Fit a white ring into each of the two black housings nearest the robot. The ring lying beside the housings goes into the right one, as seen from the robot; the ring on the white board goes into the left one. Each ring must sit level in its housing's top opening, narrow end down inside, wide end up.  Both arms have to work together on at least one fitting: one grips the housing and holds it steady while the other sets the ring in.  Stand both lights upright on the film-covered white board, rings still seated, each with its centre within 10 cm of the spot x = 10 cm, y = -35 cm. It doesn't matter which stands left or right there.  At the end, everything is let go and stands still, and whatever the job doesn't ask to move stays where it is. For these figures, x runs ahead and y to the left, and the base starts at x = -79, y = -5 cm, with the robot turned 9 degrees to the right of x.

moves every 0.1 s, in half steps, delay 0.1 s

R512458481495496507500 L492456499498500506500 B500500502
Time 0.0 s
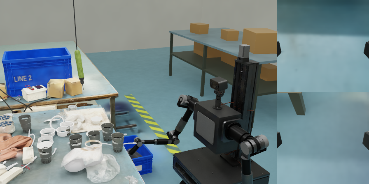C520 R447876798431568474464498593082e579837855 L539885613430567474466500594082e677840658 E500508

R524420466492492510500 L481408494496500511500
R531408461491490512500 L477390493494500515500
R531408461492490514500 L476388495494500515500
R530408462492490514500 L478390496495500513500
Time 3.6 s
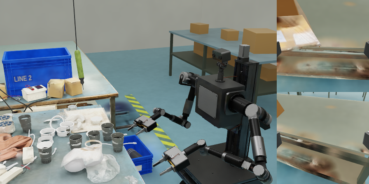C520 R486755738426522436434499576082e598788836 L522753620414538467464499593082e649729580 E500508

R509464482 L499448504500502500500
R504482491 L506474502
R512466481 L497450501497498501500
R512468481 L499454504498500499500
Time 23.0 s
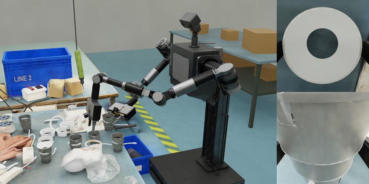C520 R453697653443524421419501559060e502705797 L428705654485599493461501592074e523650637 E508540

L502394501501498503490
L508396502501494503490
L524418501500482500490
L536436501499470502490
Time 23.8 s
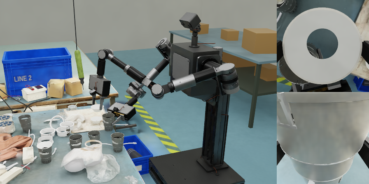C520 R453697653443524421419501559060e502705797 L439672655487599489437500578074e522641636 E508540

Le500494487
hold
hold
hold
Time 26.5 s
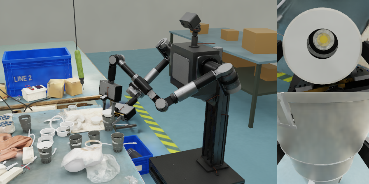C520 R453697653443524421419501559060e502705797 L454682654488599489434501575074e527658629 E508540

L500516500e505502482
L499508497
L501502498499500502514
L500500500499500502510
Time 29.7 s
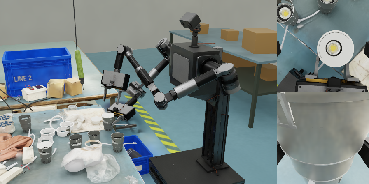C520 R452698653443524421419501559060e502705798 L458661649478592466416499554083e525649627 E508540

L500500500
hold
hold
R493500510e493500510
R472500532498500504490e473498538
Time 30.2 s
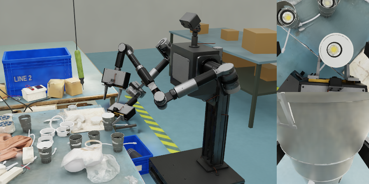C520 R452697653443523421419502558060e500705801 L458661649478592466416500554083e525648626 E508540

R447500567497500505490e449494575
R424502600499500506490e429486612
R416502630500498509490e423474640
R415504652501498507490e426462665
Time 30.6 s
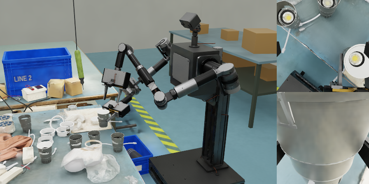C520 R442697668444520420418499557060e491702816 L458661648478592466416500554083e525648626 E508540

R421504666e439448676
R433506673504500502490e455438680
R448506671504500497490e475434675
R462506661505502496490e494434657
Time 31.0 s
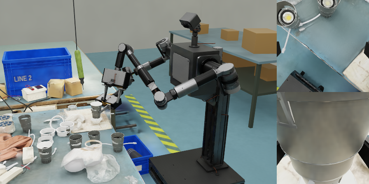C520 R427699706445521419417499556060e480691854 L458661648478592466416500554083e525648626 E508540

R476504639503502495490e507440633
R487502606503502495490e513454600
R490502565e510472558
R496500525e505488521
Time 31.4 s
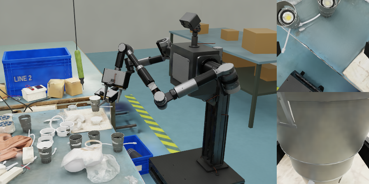C520 R424699729444524420418501557060e481682875 L458661649478592466416500554083e525648626 E508540

R497500505
hold
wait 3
R500510500
R500524500
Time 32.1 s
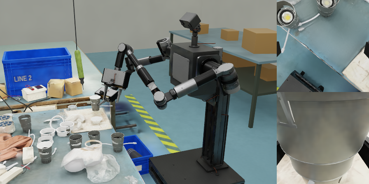C520 R423700729444524420418500557060e483682877 L458661649478592466416500554083e524648627 E508540

R500530500e529540493
R501530498e534548491
R501530498
R503530499498502499490
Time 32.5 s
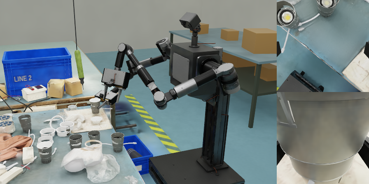C520 R423706730444524421418501558060e487688876 L458661649478592466416500554083e524648627 E508540

R500518500
R501512498
R500508500e516518495
R500502500501500498524e516520495
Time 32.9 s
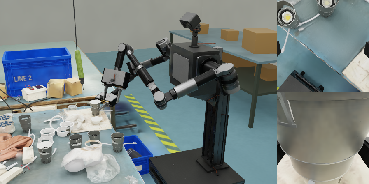C520 R423708729444523420418500558060e489690876 L458661649478592466416500554083e524648627 E508540

R502500501499500497524
R518464525510500494508
R535430550521500486500
R536406560524500485500
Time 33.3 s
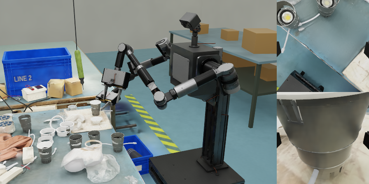C520 R427704732445530422419502558083e488689877 L458661649478592466416500554083e524648627 E508540

R538408561525500486500e481454524
R516418495525504486500e452490432
R498432427524510481500
R497428393524508481500
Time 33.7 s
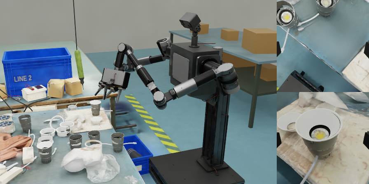C520 R431689738448552433421500561083e479679873 L458662649478592466416500554083e524648627 E508540

R496428392524508481500e425456298
R498454434513504489500e468482375
R509482471
hold
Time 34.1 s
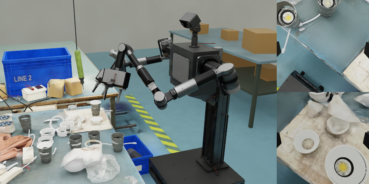C520 R430677720451565441424501565083e465672842 L458662648478592466415500553083e525648626 E508540

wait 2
L498504499e500504500
L494512494498500504500e504516500
L492524489494500506500e507530499
L492534485492500507500e511544501
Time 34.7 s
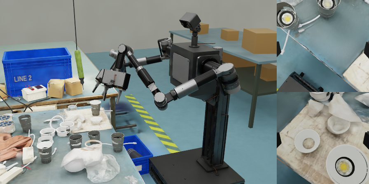C520 R430677720452565442424501565083e465672841 L457664647476590464415499553083e526652627 E508540

L491544479488500510500e516556504
L492552477485500510500e520568504
L495556475484502512500e526576507
L500556475484502514500e534584509
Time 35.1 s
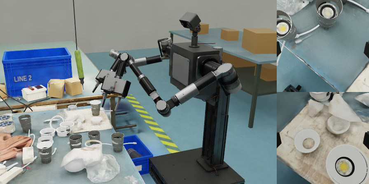C520 R430677720452565442424501565083e465672841 L455672643470585457416497554083e529663627 E508540

L506558476482500513500e539586512
L512554477480502512500e544586514
L518550478479502514500e552588514
L528546481479500514500e557586517
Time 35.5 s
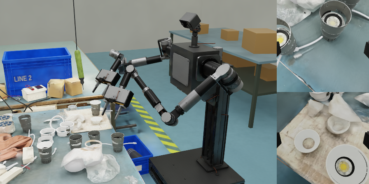C520 R430677720452565442424501565083e465672842 L456682637460574445416496555083e537680630 E508540

L536540483478502511500e560584518
L540532485478502511500e565578519
L546526486478500511500e565572519
L549520490481500510500e564564520
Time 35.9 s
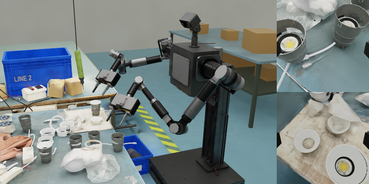C520 R430677720452565442424501565083e465672842 L465689632452557433417497556083e551698634 E508540

L549516492483498507500e562556519
L547510493484498505500e556546518
L543506496486500506500e551540516
L538504497488498505500e544532512
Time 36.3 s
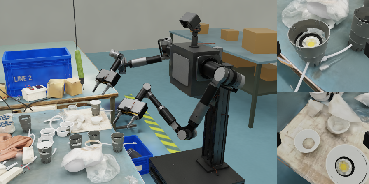C520 R430677720452565442424501565083e465672842 L474690630450545426417499555083e562708637 E508540

L529504497492498502500e531520510
L517502498e518512505
L505502498e508504502
hold
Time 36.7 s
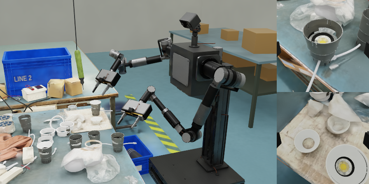C520 R430677720452565442424501565083e465672842 L478690630450542424416500554083e567712639 E508540

hold
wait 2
L495520493495498504500e518510496
L487568477482496513500e560530489
L485612472471498516500e592544485
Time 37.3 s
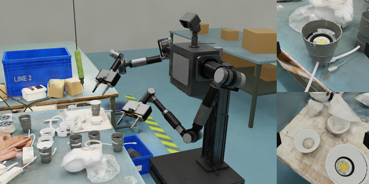C520 R430677720452565442424501565083e465672842 L477693629449536422416498554083e570714638 E508540

L496604482477502510500e579534488
L504552493490502502500e538514493
L501510498
hold
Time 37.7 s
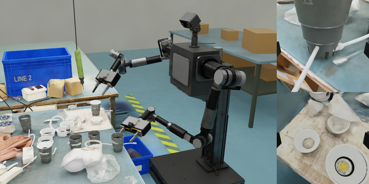C520 R430677721452565442424501565083e465672841 L476709626447524419416500555083e583719636 E508540

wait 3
R496500498e501502494
R489504487500506500500e503510477
R479508475498514499500e507518452
R475514462499520497500e515528429
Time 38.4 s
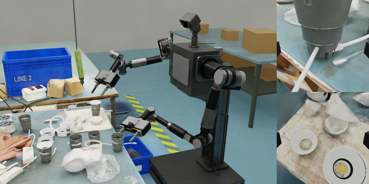C520 R427679719448565445427500568083e466675835 L475709626447523419416500555083e582719636 E508540

R475524457501524494500e524534408
R481532451500528491500e532538397
R489544451501532489500e545540390
R502554454503532486500e555540387
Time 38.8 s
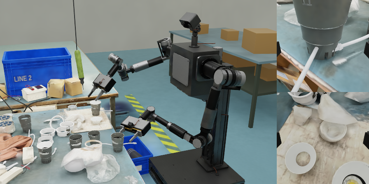C520 R421685710441568458444502583083e473682817 L475709626447523419416500555083e582719636 E508540

R516562457505532482500e564536387
R529566461508530481500e569530391
R543566466509528482500e571526404
R550560474508524484500e569520417
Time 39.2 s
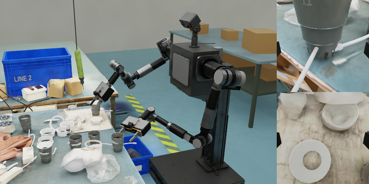C520 R425698704441577477466503594083e485688796 L475709626447523419416500555083e582719636 E508540

R550550479507520486500e561514432
R542538484507514490500e547508450
R528522490505508496500e528504472
R512508495e512502490
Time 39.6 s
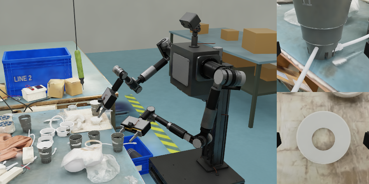C520 R432706701444582486476500597083e495691785 L475709626447523419416500555083e582719636 E508540

hold
hold
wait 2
R496510500501504498500 L494500490
R490518502499508497500 L488502480
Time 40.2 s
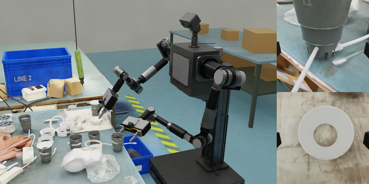C520 R433708701445583488479499598083e496691783 L475709626447523419416499555083e582719636 E508540

R487520502500508500500 L486502475
R487522502500508500500 L486502475e509504505
R490522502500508500500 L486502475e510504507
R495512502 L494504486
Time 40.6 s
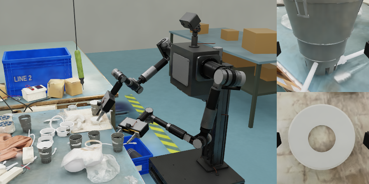C520 R430712702445583491485500599083e496691783 L472709619447523418416499554083e582719635 E508540

R496508500 L491500486
R494508499 L486500479
R494510499 L485498476
R494510499 L487498477
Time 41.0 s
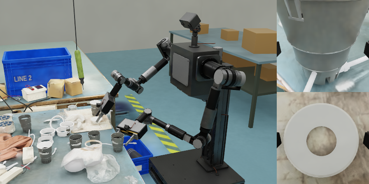C520 R429713701445583492485500599083e497691783 L470709617447523419416499555083e582719635 E508540

R496506500 L491500484
R497504501 L496500491
R500500500500502500481 L497498496500502500466
R500498500500502500481 L498498499500502500466
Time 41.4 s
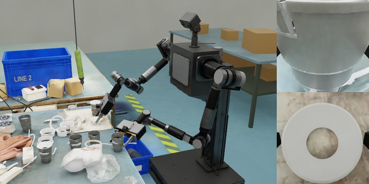C520 R429715701445583492486500599073e497691783 L468709614446523419417500555061e581718633 E508540

R500498500500500500491 L500500500500500500488
R500500500500500500491 L500500500500500500490
R499452502500510500491 L495474522500510500490
R499404502500520500490e475440462 L490450545500522500490
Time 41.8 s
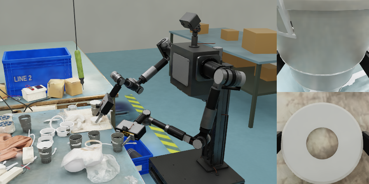C520 R429714702445583494488500599073e496690782 L468709615445524420417500556060e582718632 E508540

R497382496497522501490 L488440553500526500490
R496382498500522500490 L488440553500524500490e503502508
R498382499500522500490 L486440552501524503490e501502516
R498382499499522502490 L488440553502524501490
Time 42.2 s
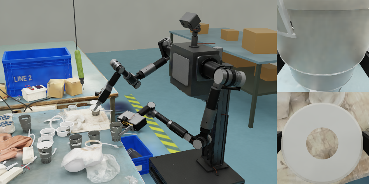C520 R428688702445583504506500600073e492675772 L464695626430523432430500572060e581718632 E508540

R499430497499512502490 L493466530500514500490
R504480493 L498488508
hold
hold
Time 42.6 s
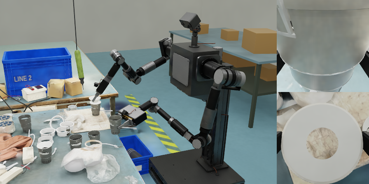C520 R428679702444583506512501599073e492667767 L464691631426524437435500576060e581718633 E508540

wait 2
L488502514500504500490e497500505
L456512554498516499490e490498519
L419524602496532498490e480496533
L396532646496544498490e474494545
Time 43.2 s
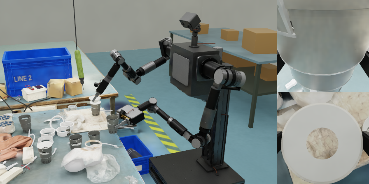C520 R428679702444583506512501599073e492667767 L457693638421523443442501581060e580718635 E508540

L391538680499550497490e468492556
L400540698501552498490e466488561
L417536700502552501490e467486557
L438530682504546500490e473486551
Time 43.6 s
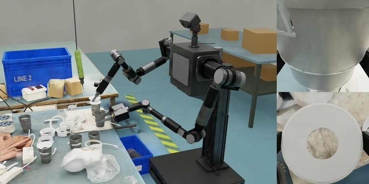C520 R428679702444583506512501599073e492667767 L433703682405523481481501598060e573716647 E508540

L461520642504536500490e479488541
L479510586502522501490e487492525
L492504532500508500490e494496511
L499498506
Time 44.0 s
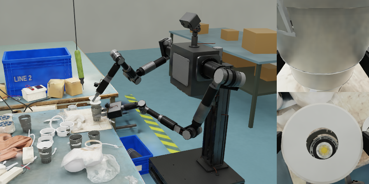C520 R428679702444583506512501599073e493668767 L428706703403524499499500600060e570714653 E508540

hold
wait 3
R504512502
R504524505
R504530505
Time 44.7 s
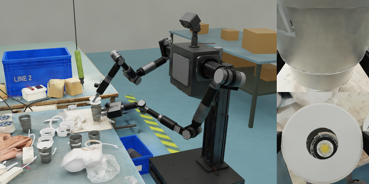C520 R429682702445583506512500599073e493669767 L428705703403524499499500600060e570714653 E508540

R503528504
R503528504
R504528505
R504524505
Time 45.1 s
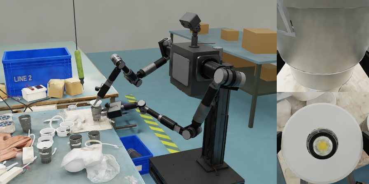C520 R429687703445583506511500599073e494673768 L428705703403524499499500600060e570714653 E508540

R502522501
R500524500
R500518500
R499510502
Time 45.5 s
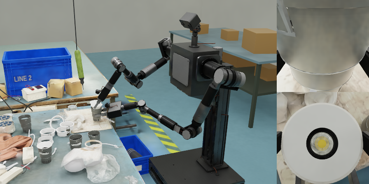C520 R430692703445583506511500599073e495676770 L428705703403524499499500600060e570714653 E508540

R499502502500500500514
R500498500500500500510
R498490499
R496484500
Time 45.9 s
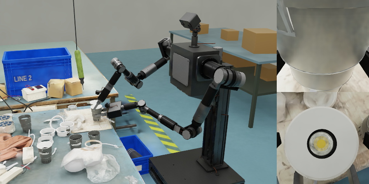C520 R429692703445583506511500599083e495676770 L428705703403524499499500600060e570714653 E508540

R497488501500500500480
R500498500500502500480
R500510500500500500493
R500516500
